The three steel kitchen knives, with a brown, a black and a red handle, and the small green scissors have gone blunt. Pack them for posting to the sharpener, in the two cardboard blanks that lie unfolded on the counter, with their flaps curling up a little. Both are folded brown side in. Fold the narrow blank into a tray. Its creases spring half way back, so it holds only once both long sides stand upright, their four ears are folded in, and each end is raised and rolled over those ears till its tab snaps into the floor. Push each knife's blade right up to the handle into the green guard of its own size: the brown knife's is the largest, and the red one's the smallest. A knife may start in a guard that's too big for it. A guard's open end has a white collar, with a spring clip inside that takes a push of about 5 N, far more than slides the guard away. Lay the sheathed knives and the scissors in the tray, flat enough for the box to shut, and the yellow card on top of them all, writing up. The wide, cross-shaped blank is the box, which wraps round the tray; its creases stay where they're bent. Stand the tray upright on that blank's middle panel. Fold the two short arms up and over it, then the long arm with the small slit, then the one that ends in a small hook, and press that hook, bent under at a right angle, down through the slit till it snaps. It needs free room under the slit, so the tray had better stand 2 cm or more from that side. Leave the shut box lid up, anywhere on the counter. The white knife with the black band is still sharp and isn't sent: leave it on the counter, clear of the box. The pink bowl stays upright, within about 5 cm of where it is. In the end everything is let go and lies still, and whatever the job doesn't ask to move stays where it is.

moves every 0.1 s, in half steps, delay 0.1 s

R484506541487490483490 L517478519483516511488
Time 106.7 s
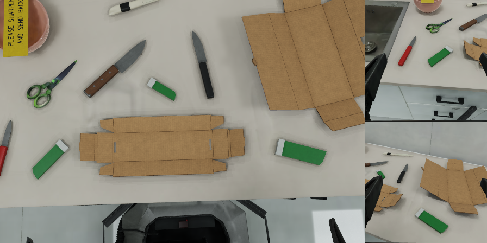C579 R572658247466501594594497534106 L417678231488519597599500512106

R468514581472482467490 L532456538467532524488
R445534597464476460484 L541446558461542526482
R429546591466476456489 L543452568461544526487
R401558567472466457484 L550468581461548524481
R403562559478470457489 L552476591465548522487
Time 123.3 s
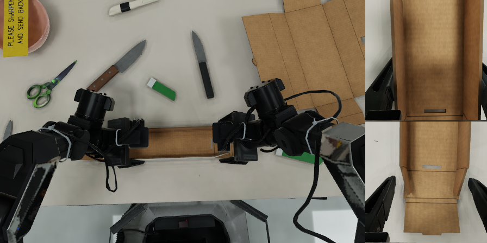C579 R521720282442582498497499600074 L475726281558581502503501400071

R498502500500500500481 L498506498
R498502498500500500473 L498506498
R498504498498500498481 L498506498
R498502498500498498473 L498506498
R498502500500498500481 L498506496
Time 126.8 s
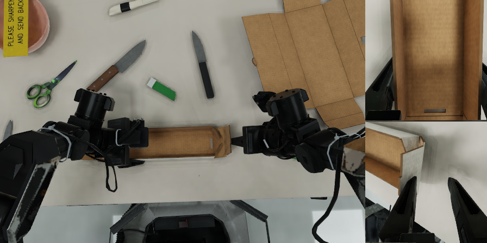C579 R529718282443581513582556511033 L475726281558581502503501400071

R460494496496512504500 L498508496
R452496498 L498508496
R464498498 L498508496
R470500501502498498495 L498508496
R472502501500500496495 L498508496
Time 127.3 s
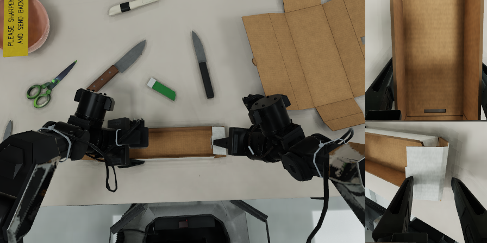C579 R522717281443581515582557503038 L475726281558581502503501400071

R470500499 L496506496
R474500499500498494493 L496508496
R478500499500498492493 L498506496
R476498499502498494500 L498506496
R478498499502500494500 L498506496
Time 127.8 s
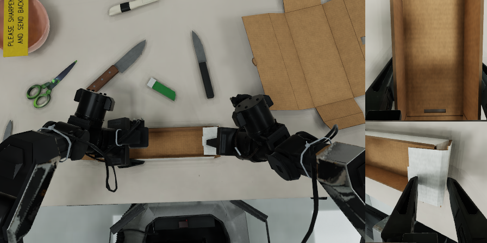C579 R517717281448584515585552503029 L475726281558581502503501400071

R484500499 L498506496
R490502500501498486500 L498506496
R494506500499498472500 L498508496
R494506500500498464494 L498506496
R494508500500498462494 L498506496
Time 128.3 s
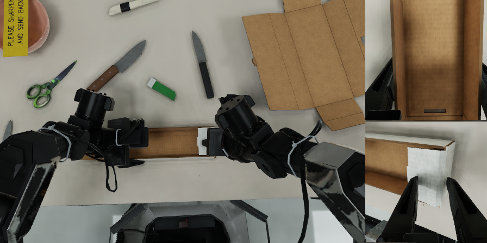C579 R515718281461591516592539503027 L475726281558581502503501400071

R494506500501498478500 L498506496
R492504500 L498506496
R494502502 L498506498
R496504500 L498506496
R496504500 L498506496
R496502500 L498506498
R496502500 L498508496
R496502500 L498506498
L498506496
L498506496
L498508496
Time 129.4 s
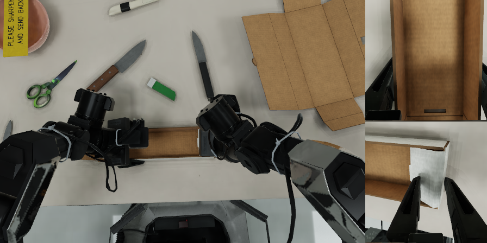C579 R515719281475595516597525504023 L475726281558581502503501400071

L498506496
L498508496
R500506500500500490500 L498508496
R502510500501500478500 L498506496
R504514500499500474494 L498508496
R506514498499500474494 L498508496
R506510498499500484500 L498506496
R504510498499498488500 L498508496
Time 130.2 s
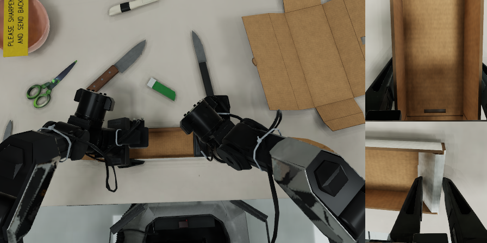C579 R516721281491598517600508504019 L475726281558581502503501400071

R506512498499500488500 L498508496
R508514498501500486500 L498508496
R508508498500500492500 L498508496
R506500498 L496508496
R506498500498500498482 L498508496
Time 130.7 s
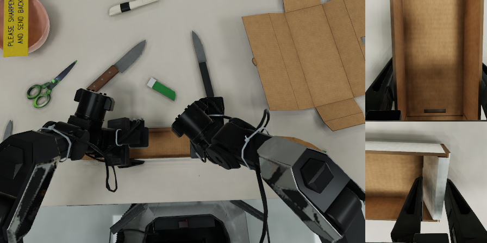C579 R516724281499598518600501504018 L475726281558581502503501400071

R506498500498500498482 L498506496
R498498498498500502492 L498508496
R498498500500500502492 L498508496
R498498500500500502492 L498506496
L498508496
L498506496
L498508496
L498508496
L498506496
L498508496
L498508496
L498506496
L498506496
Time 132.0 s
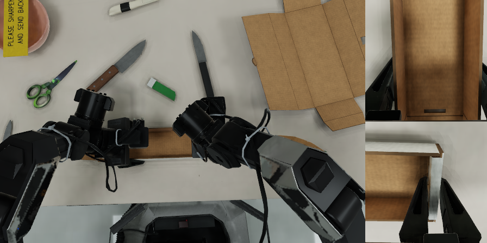C579 R517724281500599517600499503009 L475726281558581502503501400071

L498508496
L498506498
L498506496
L498506496
L498506498500500502519
L498506496498500502519
R510500500 L498508492496500502512
R516500503500502492492 L499508486
R514500503 L499508488
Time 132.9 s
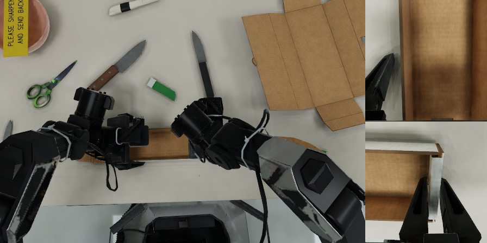C579 R515724281497599517600502504009 L475726282558581504503502400088

R508502504 L498508490
R506502502 L498506492
R504502500 L492480492
R504502500 L486454491
L454436498
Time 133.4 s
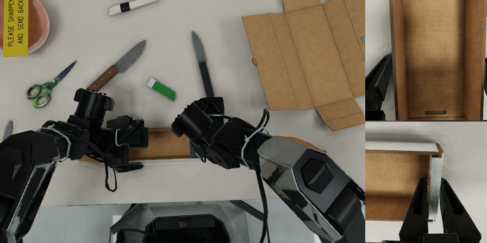C579 R516724281499599517600501504009 L474725279556583500502498400089

L427424510508498494500
L407422515508492494500
L405424513508494494500
L445446513508496494500
L481466517508494496500
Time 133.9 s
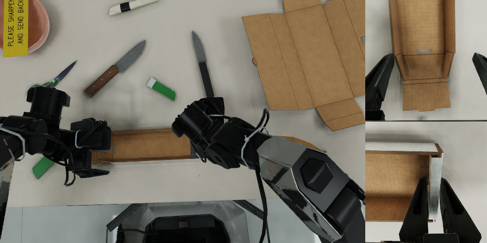C579 R516724281500599517600500504009 L455715276556583497503495400089

L505476516510500497500
L507478516510500497500
L505478518510500495500
L505478518510500495500
L503484512508498496500
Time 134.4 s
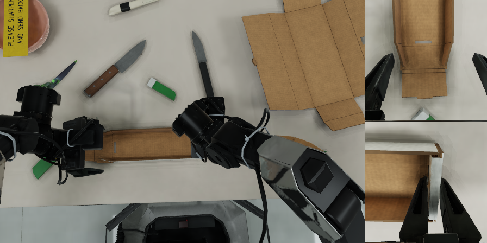C579 R517724281500599517600500503009 L454713277557582499504496400089

L502488508
L500494504
hold
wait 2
L500520502
L498542504
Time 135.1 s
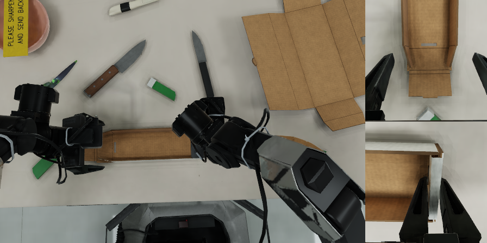C579 R517724281500599517600500503009 L455711279558582502504500400089

L496554502
L494558500
L496536500498500502479
L498514498498500502479
L500504500500500500471
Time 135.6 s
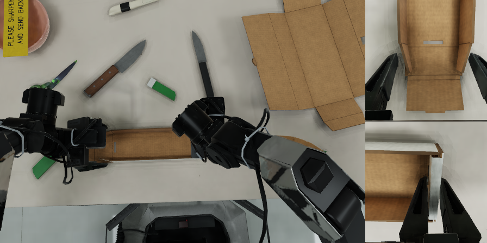C579 R517724281500599517600500503009 L454721280558582502504499400075

L500500500502500500481
L500500500500500500472
L498500500500500500480
L500500500500500500472
L500500500500500500481
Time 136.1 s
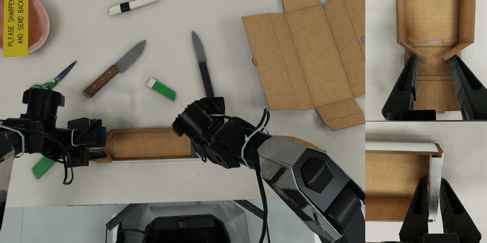C579 R517724281500599517600500503009 L454721280558582502504499400030

L510500500500500500491
L518500501
L524500501
L526500501
L492486502494492500493
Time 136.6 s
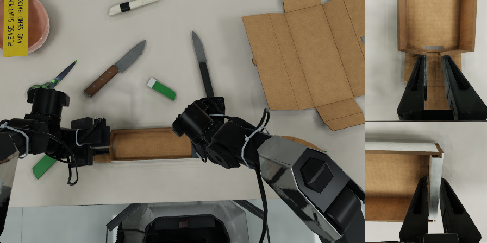C579 R517724281500599517600500503009 L457721280557582502505499400016

L458472502488484499493
L436468505484474499494
L432474505484470497500
L434484499480468497500
L434490497478466497500
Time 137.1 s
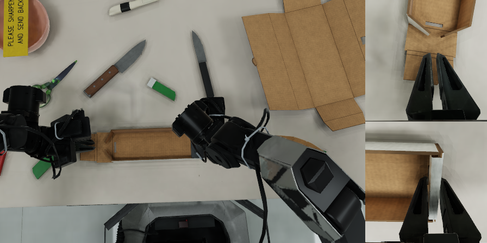C579 R517724281500599517600500503009 L446716279558582501522486403006

L448502497478468497494
L460514498476468497494
L480532499476468499500
L492546498476468499500
L506536498478468499500
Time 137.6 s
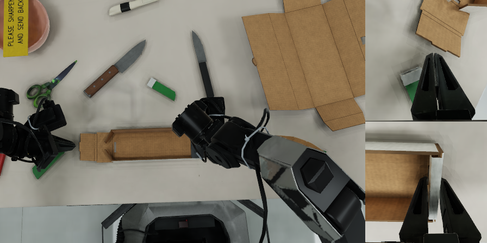C579 R517724281500599517600500503009 L437719279559581503548468418000

L514524497478466499500
L516506499486474501514
L516498499492482502506
L516492501494484502500
L514492501492484502500
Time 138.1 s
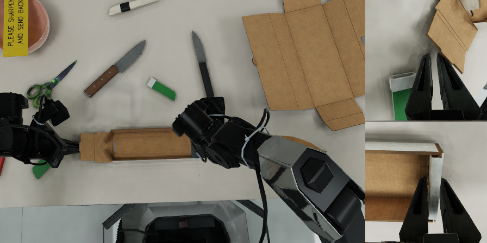C579 R517724281500599517600500503009 L439723279558582505567457439005

L516490501490478500506
L516488503488470499506
L516486501486466499509
L516486501486466497507
L516488501488468495514
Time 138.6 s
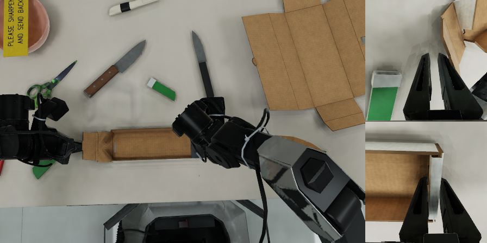C579 R517724281500599517600500503009 L442720280556582510580450465011

L514490499488468495510
L514492497488468495516
L514494497488468493512
L522496497490474494513
L528498497492478494507
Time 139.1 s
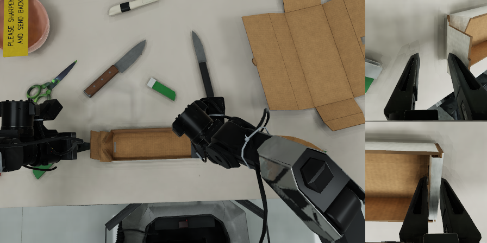C579 R517724281500599517600500503009 L446718280555581517583444497034

L542498500496490496500
L552500501
L554500501502502502495
L548500498502502506495
L540500498499502512490
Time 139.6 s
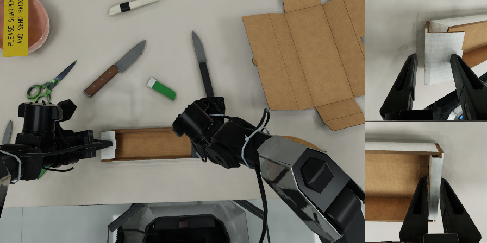C579 R517724281500599517600500503009 L455718280554582520583444505036

L536500500499502516493
L524502499499504524493
L516504499499504530500
L512504499498502532494
L510506498498502534500
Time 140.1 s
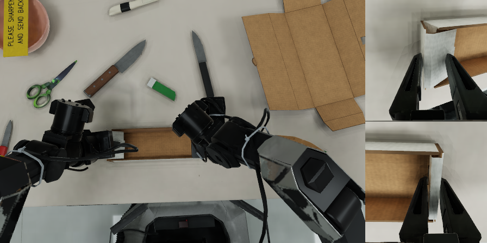C579 R517724281500599517600499503009 L459719280534592520593464505025

L506512498496502536494
L502516498496504534495
L502516498497502522500
L500518498497500516495
L498518498497500516495
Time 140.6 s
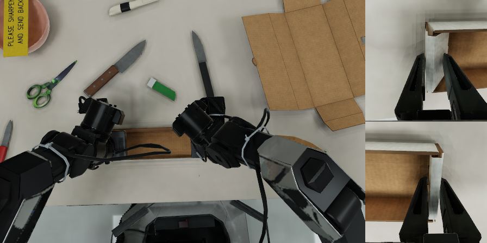C579 R517724281500599517600500503009 L459721280510598519599489505019

L496520496497500516500
L496518496497500514500
L496512496498500510500
L498508496
L498504496498500502485
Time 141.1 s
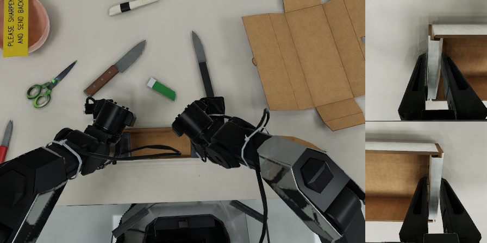C579 R516724281500599517600500503009 L459724280500598518600499504015

L498504496498500502485
L500504498498500500492
L500504498498500500492
L500504498498500500492
L502504498
L500504498
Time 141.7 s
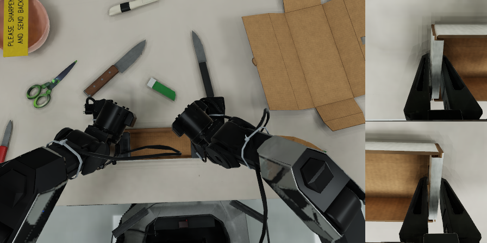C579 R517724281500599517600500503009 L458724280499598518600500504008

L500504498
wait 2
R500500500500500500518 L502502500500500500518
R500500500500500500518 L502502500500500500518
R500500500500500500513 L500500500500500500513
L500492504
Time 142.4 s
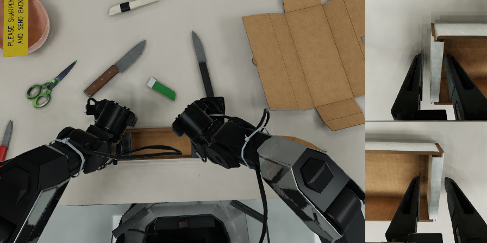C579 R517724281500599517600500503025 L459725279499599516600500504024

L500492504
L500494504
L498496502
R500464500 L500466502
R500430502 L500434500
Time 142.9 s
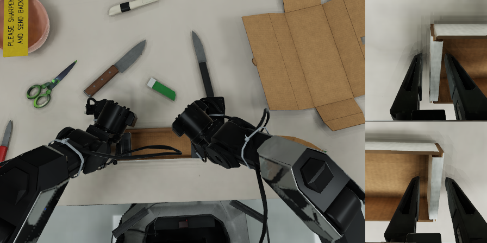C579 R517723281501599516600499503025 L459724279499599516600500504025

R479426521506484508500 L480428503508502498500
R462440540511470517500 L460440500514504497500
R451472556515456519508 L415472486520508499505
R442492569517446521508 L385494480526510497505
R438502575521446521509 L369502473528506497506
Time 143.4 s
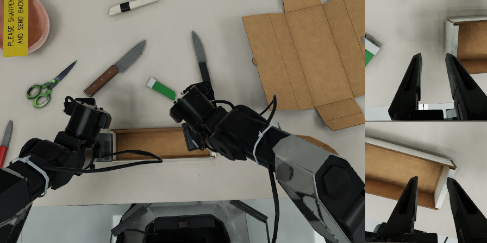C579 R509711288485597521595507531031 L449712280503596528600498497028

R440506575523448519505 L369504471528506497500
R440506573527448517507 L371502474530506497506
R440506575531448518505 L369504473530504497500
R440506573533450518508 L369504473528504499506
R440508575535452516506 L367504471528504499500
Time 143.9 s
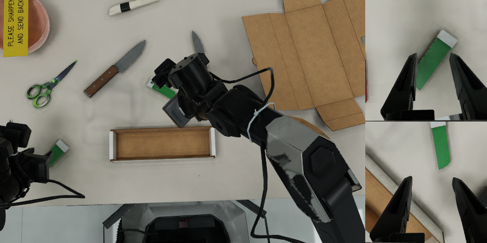C579 R493710306456585529564507576043 L418712275511584553599496485037

R466508546522474509500 L367504473530502499505
R489510517506496502500 L365510473528500499500
R500504502 L417510480514496501500
L465510488500494500500
hold
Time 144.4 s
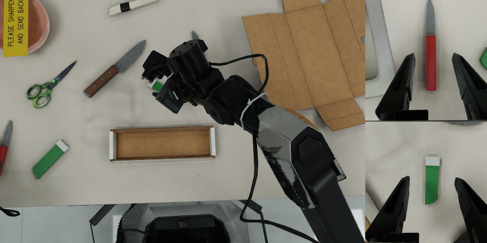C579 R487711314447579531551500586047 L392712270513571569598500482042

hold
hold
hold
R500528500 L500528504
R500556502 L500556506
R504568500 L502566500
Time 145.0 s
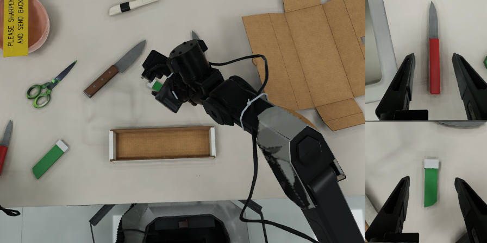C579 R486712315446577533551499586047 L392714272513570571598502480042

R506566498 L504558494496498496500
R504548500 L502544498
R500538500 L502538496
R502524500498500500477 L504526494496498498479
R502514498498500500477 L502510496498498498479
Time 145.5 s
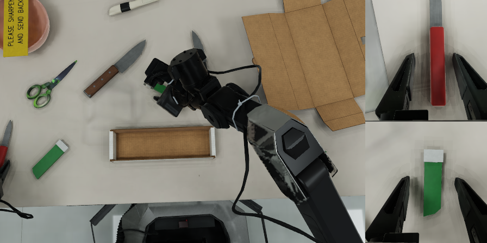C579 R487724315447578532551500586042 L392725272513570570598501481038

R502504502500500500487 L502504498498500500488
hold
hold
L502502498
hold
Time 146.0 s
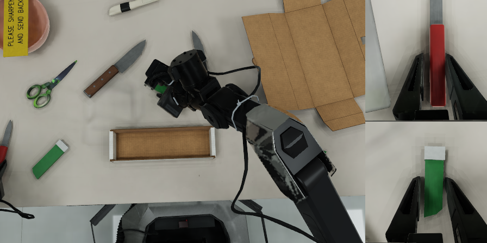C579 R487725315447579532551500586024 L392726272513570570598500481022

R500502500500500500476 L502502498500500498478
R500502498500500500476 L500502500500500498478
R500500500500500500481 L500502500500500500485
R500500498500500500481 L500502498500500500485
R500500500500500500481 L500502498500500500485
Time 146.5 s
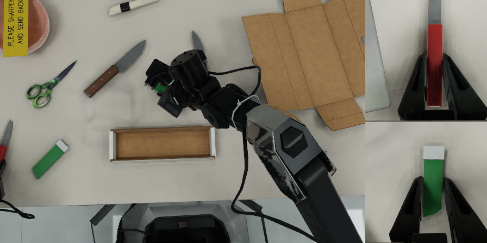C579 R487725315447578532551500586020 L392726272513570570598501481016

R500476500 L500476500
R500450500 L500452500
R513428489498492500490 L516428509500508502490
R519406487502482502490 L527416521502520508490
R550406468504462502490 L568432535498542510490
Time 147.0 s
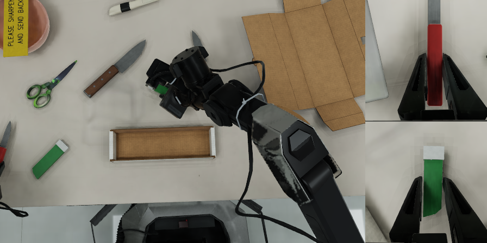C579 R489719312447581526547502588020 L395719270517573566598497478015

R576422454502446500490 L600452547494558510490
R595434445500444500490 L618464550494566508490
R593438443500444502490 L618464550496566504490
R542452456500462502490 L618464550500568502490
R491466476500480502490 L618464552502568498490
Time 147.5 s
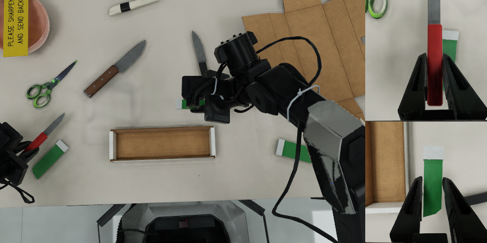C579 R506702299439580500500501600019 L420709279542579545574499433015

R473482487502488504490 L620470548502566494490
R486496493 L620470550504566492490
L620468548507566488490
L620468548509564484490
L610478540509544486490
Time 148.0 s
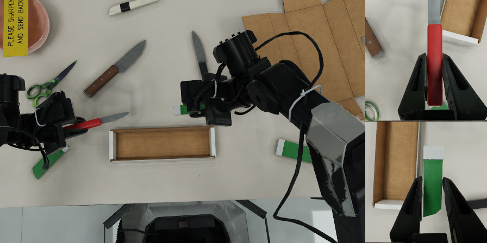C579 R504699297438579495493500600019 L449702289565575514524497403015

L603486529506526492490
L561490513502512496490
L524490507504504498490
L498494506
L498494504
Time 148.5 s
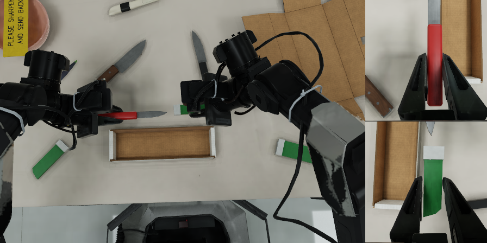C579 R504699297438579495493500600019 L466701293571571503506498400015

L500494504
L498494506
L498494504
L500496502
hold
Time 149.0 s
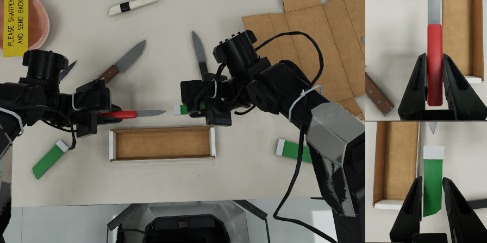C579 R504699297438579495493500600019 L466700294571571504507499400015

hold
hold
hold
L510500502
L518500505
L516502503
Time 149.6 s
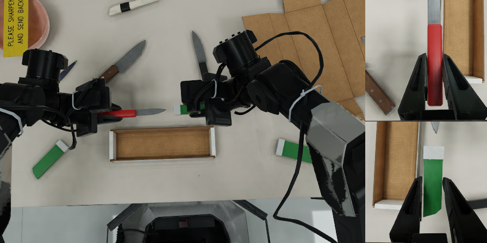C579 R504699297438579495493500600019 L466700294570571505508499400015

L516502503
L516502501
L516502501
L516502501
L516502501
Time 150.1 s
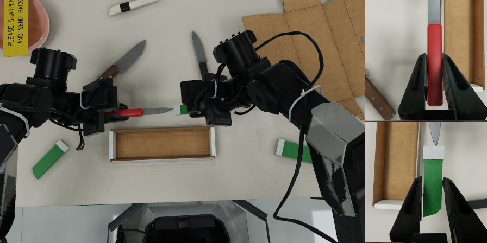C579 R504699297438579495493500600019 L469699295571571505507500400015

L516502501
L512502501
L506502500
hold
hold
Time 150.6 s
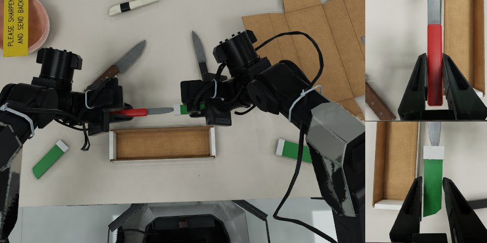C579 R504699297438579495493500600019 L472700295570571505507500400015

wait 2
R486500499 L514502501
R476500499 L524502501
R472502497 L528502501
R470498497 L530498499
R470496495 L528496497500504496490
R478498495 L518498501
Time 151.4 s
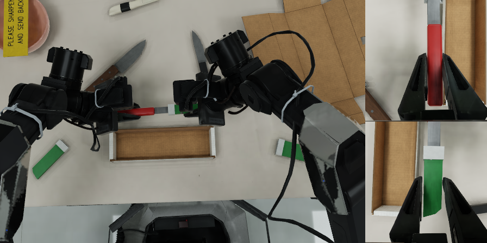C579 R500699297439579496494500600019 L476700295570571505508499400015

R480500497 L518500501
R478500495 L522500499
R480500495 L520498499
R486500497 L514498501
R490500498 L508498500
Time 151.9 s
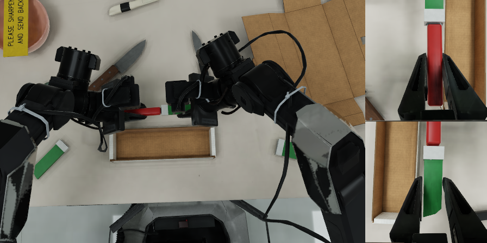C579 R497699297439579496494501600019 L479700295570571505508499400015

R490500498 L506498500
R492498498 L506498498
R492498496 L506496498
R490498496 L506496498
R492498498 L506498498
R492498498 L506498498
R492498498 L506496498
R492498498 L506498498
R494498498 L506498498
R494498498 L506498498
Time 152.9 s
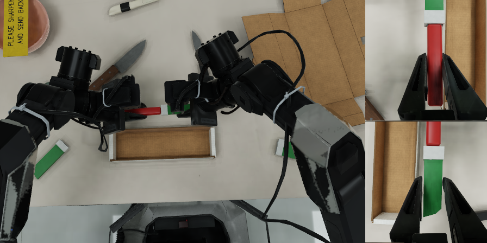C579 R497700297439579496494501600019 L479700295570571505508499400015

R494498498 L506496500
R494498498 L506496500
R494498498 L506498500
R494498498 L506496500
R494498498 L506496498
R494498498 L506496498
R494498498500500502520 L506498500
R494498498500500502520 L506498500
R498500498500500500515 L504498500
R518508505498504494500 L486506503
R518506509498504496500 L484506503
R512502507 L490504502
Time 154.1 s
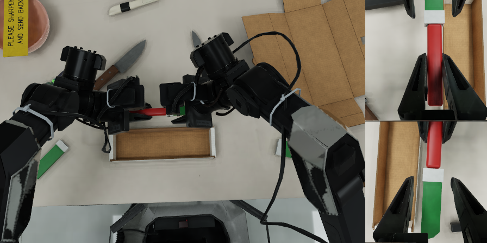C579 R495699296437578495492500600038 L481699295572570504506500400015

R506502502 L494504500
L496502500
hold
R530474505500504498500
R560448511500510498500
